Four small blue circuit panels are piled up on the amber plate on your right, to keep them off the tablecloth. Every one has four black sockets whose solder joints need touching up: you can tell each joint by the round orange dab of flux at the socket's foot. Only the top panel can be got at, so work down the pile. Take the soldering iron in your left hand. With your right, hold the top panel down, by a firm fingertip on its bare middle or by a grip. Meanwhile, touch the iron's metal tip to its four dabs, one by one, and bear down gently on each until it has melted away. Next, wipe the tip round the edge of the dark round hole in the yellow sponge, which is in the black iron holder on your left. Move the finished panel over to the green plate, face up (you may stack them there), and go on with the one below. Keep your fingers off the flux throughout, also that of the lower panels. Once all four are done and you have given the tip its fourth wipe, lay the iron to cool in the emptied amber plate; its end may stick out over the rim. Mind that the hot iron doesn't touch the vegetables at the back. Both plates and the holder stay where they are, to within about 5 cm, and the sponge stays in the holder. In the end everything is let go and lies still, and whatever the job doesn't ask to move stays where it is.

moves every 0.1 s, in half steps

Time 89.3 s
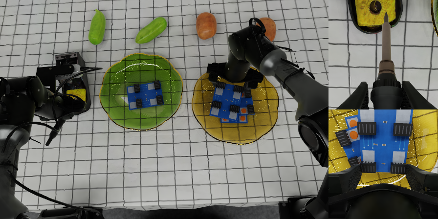C571 R537702337499600500403499526076 L429682312500599517600499504026

R411472507504548512490
R413474506504548512490
R413474506506548513490
R413472506504548515490
R412472509504548515490
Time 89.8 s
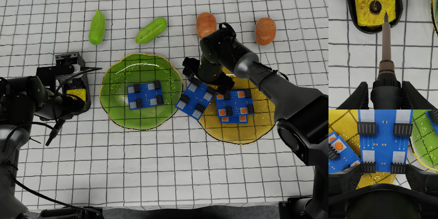C571 R518702338494600503417493555076 L429682312500599517600499504026

R411470510505546516490
R412470509505546516490
R412470509505546516490
R413468510505548516490
R413468510505546516490
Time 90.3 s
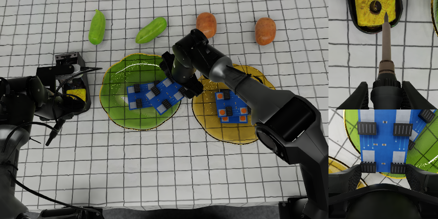C571 R500702339488599509439486578076 L429682312500599517600499504026

R417470508505546516490
R425472509507542515490
R449474507506530511490
R468486508503520507490
R482496509501514504490
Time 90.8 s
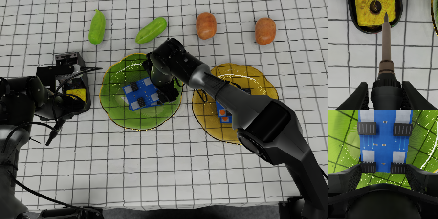C571 R487704339484598512459482589076 L429682312500599517600499504026

R486500511501512502490
R489494509501508502490
R493488508
R498486507
R501492504502500499490
